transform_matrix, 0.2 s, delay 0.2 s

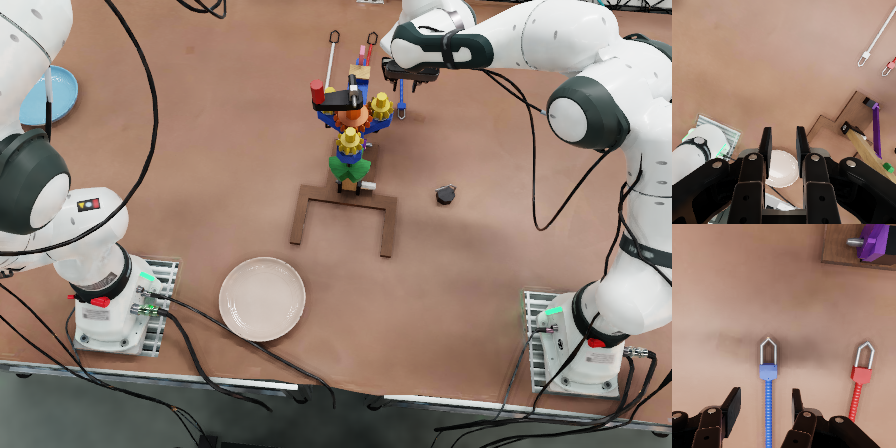R 575 -106 90, -1 1 -100, 0 100 1, 47. L 400 302 525, 4 11 -99, 41 -91 -8, 24. Camera -283 21 1153, 39 2 -92, 8 -100 1
right matrix: -1.000 -0.002 -0.011 0.575 -0.002 1.000 0.010 -0.106 0.011 0.010 -1.000 0.090; gripper: 0.047
left matrix: 0.913 0.406 0.041 0.400 0.400 -0.910 0.110 0.302 0.082 -0.085 -0.993 0.525; gripper: 0.024

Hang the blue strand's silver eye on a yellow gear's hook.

right matrix: -1.000 -0.022 -0.012 0.578 -0.022 1.000 -0.002 -0.110 0.012 -0.001 -1.000 0.086; gripper: 0.046
left matrix: 0.913 0.406 0.036 0.401 0.400 -0.910 0.107 0.301 0.076 -0.083 -0.994 0.525; gripper: 0.023
